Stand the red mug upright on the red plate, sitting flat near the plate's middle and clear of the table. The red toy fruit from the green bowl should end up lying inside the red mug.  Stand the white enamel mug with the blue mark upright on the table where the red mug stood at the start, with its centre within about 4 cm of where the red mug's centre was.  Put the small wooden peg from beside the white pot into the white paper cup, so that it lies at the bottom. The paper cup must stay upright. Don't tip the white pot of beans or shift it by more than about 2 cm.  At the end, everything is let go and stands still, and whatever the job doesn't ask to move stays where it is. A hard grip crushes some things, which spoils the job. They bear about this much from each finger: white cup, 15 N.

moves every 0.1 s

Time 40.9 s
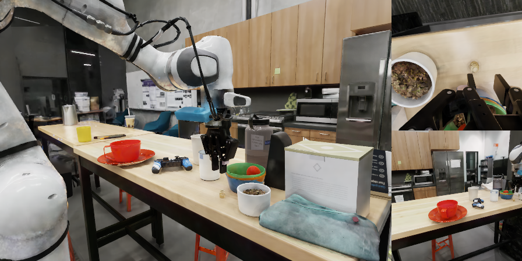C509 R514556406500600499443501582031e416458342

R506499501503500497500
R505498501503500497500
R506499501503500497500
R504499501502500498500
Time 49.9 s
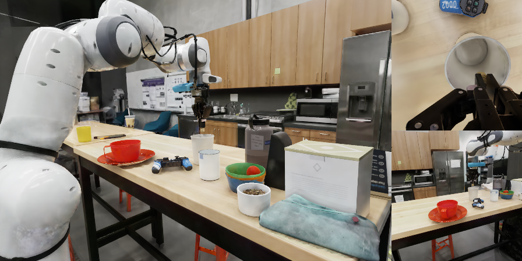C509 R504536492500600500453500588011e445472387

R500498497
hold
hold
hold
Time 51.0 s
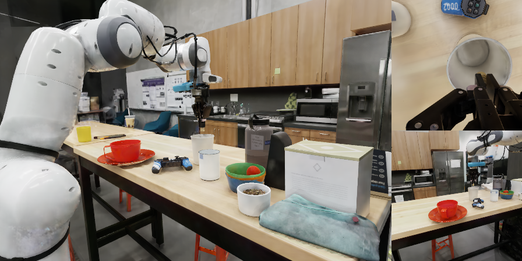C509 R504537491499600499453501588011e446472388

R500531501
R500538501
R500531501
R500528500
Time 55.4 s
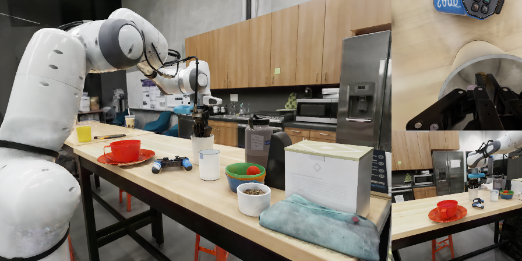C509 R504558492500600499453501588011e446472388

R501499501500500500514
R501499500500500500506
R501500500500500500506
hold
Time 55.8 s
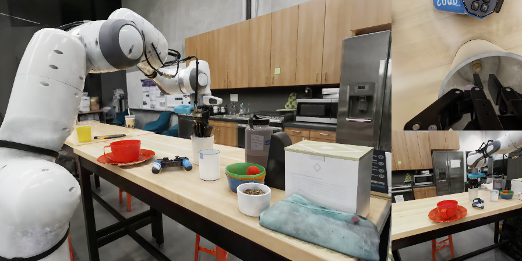C509 R504558492500600499453501588017e446472388

hold
hold
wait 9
R500487500
R500475500
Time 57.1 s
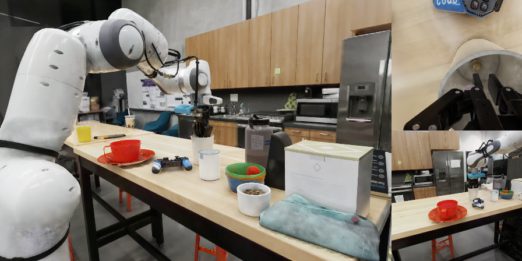C509 R505557492500600500453500588017e446472388

R499462499
R497454496
R497450493499500499500
R497449491498501497500
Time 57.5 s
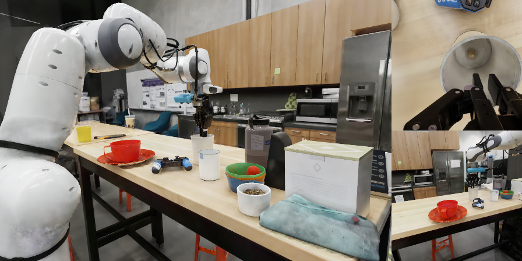C509 R506545493502600501453500588017e445472387

R499451485498501495511
R502454479498502494511
R506463469497503493508
R510471460497503492500
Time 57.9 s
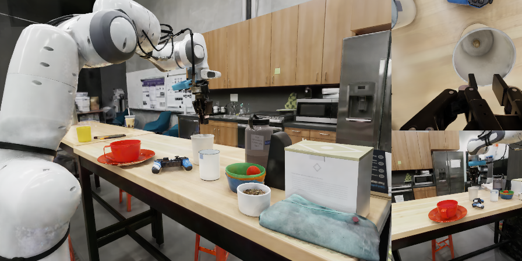C509 R508531490509600501454503589028e443469384

R512484453497503492507
R511496447497503492507
R511505445498503492500
R511510446499502492500
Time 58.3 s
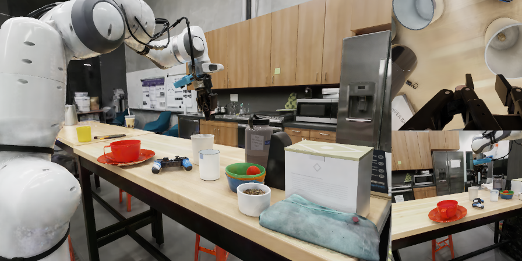C509 R514528478517599498457509590035e439465377

R511514445500502492506
R510515445500502492506
R510516446500501492500
R509516447501501492500
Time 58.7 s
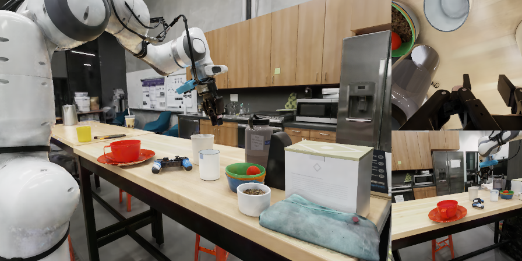C509 R520532465524597496460513591041e435462369

R509517448501501492508
R508518448501501492508
R508519448500501492505
R508520449500501492500
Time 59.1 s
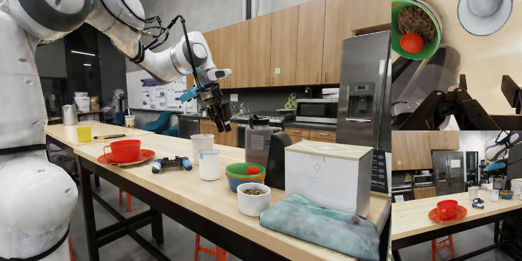C509 R525537452531595496463516591049e430459362

R508520450501501493500
R508520451501501493500
R508521452501501493507
R507521453501501493507
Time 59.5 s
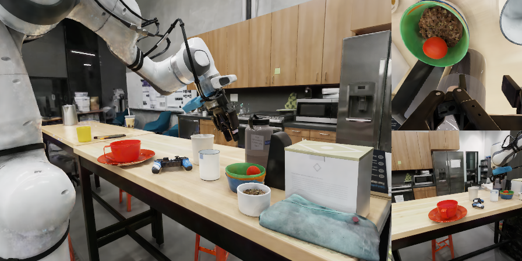C509 R531543440537593495465519592053e427458356

R502515465501500495505
R500514468501500495500
R500511472501500496500
R501511472501500496500
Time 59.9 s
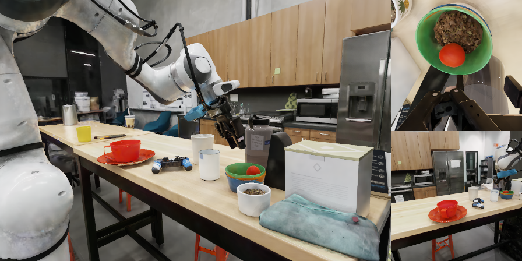C509 R533547432540591495466520592056e425458353

R500509476501500496500
R500508479501500496500
R499507481501500497500
R498506483
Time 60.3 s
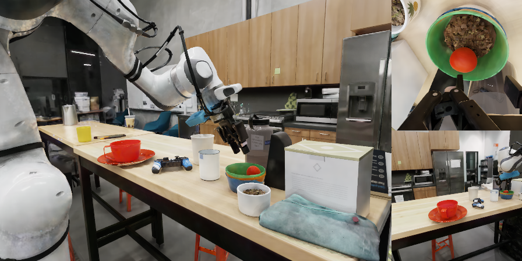C509 R535550428542591495467521592056e425458352

R498505484501500497500
R498504484
R498504485
R498505485500500497500
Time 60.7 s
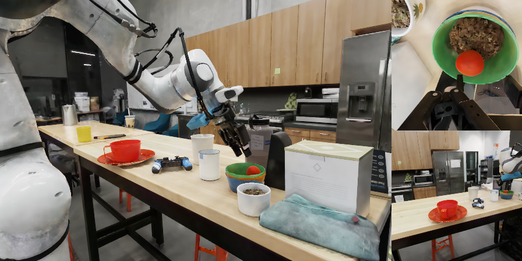C509 R536551425543590495468521592056e424458351

R497504486
R496502489
R495501491
R495499493
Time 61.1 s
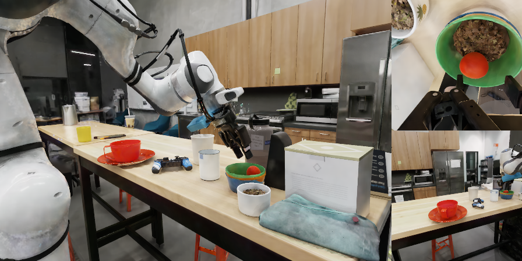C509 R536552424544590494468522592056e424458351

R495499493
R495499493
R496500493
R496500496
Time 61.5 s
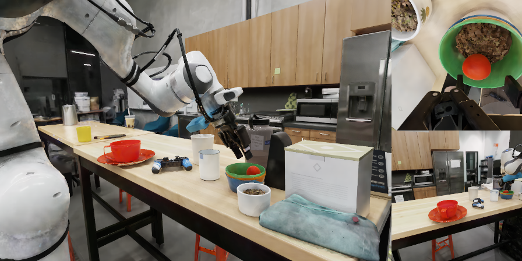C509 R536552422545589495468522592056e423458350

R497500498
hold
hold
R502500501
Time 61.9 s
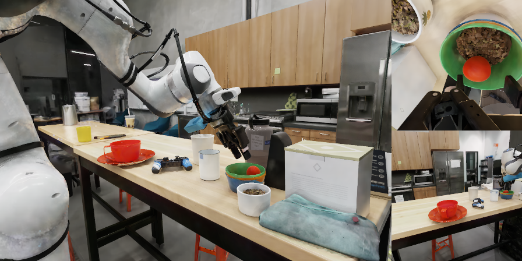C509 R535552422545589495468522592056e421458349

R502500501
R502500501
R502500501
R502500501
R502500502
R502500502
R502500502
R502500502
R502500502
R502500501
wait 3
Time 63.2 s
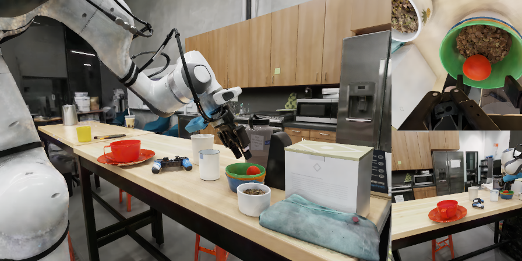C509 R535552422546589495468522592056e422458349

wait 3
R505510499502500503500
R509519498503500506500
R510520498503500506500
R511522500503499505500
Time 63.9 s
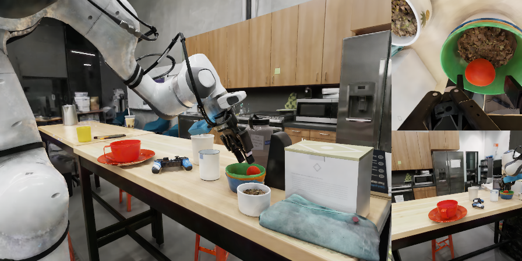C509 R537556421543590495469520593056e425458351

R510520502502499503500
R508519503502499502500
R505513502
R505511502
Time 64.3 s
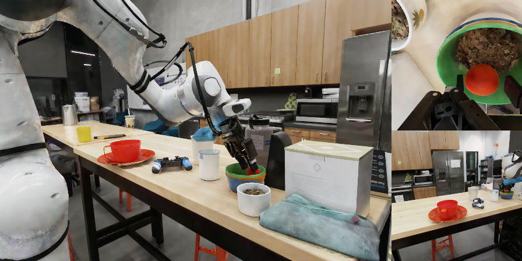C509 R540561421542591496468519593056e428458354

R504509501
R504508501
R504508500
R505509500
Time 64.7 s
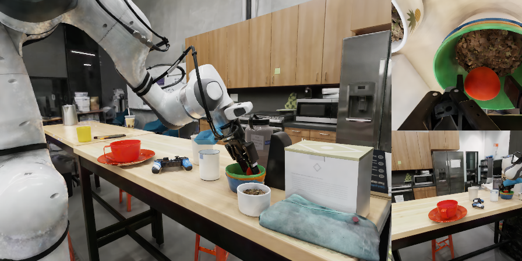C509 R540564421541591497468518593056e430459355

R505509500
R504507500
R503504500
R503502500
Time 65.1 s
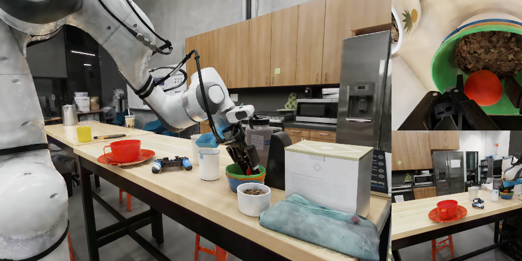C509 R541566421541591497468518593056e431459356

R502500500
hold
R501500500500499501460
R500500500500499501460
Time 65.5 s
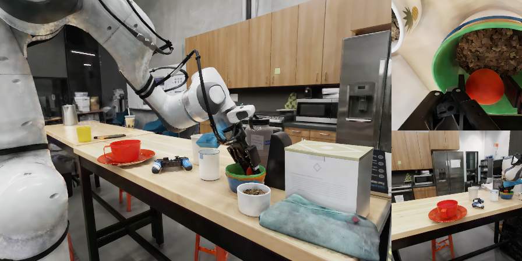C509 R542566421541591497468518593048e431459356

R499500500500499501460
R498501501500499501460
R498501501500500501460
R498501501501500501460
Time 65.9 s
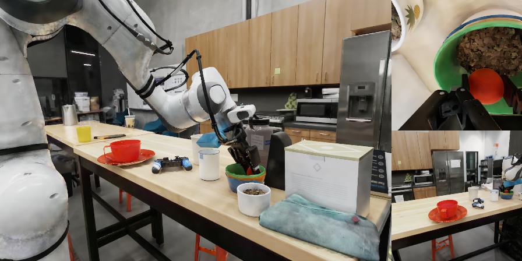C509 R542566421541591497467518593044e431459356

R498501501
R498501501
hold
hold
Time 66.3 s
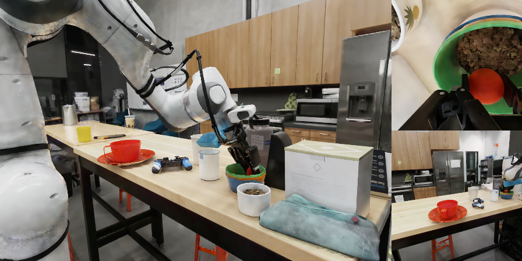C509 R542566421540591498467517593044e431459356

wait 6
R494489500
R489478500
R483465500
R479454497
R474449496498501502490
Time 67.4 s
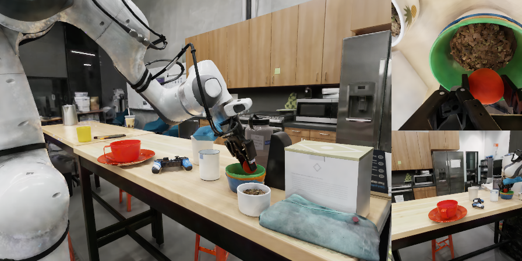C509 R539559423540592500466515593044e428458353

R472447497498501503490
R469450501498501504490
R467454503498500504490
R465459507498500504490
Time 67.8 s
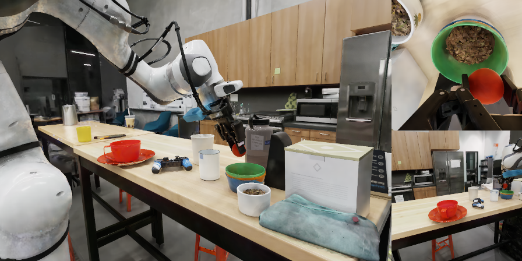C509 R530546425537593500466513593044e421458347

R463464510497501504490
R462469513497501505490
R461474516498502505490
R461479518498502504490
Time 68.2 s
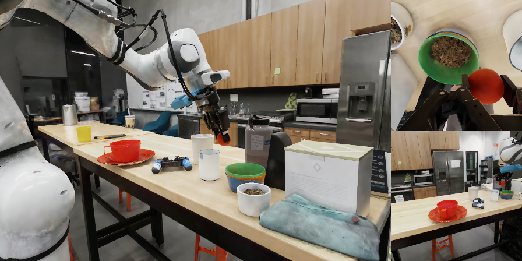C509 R519539431532595501463512592044e417458344

R462484519498503504490
R462488521498504503490
R462492522498504503490
R462494522498504503490
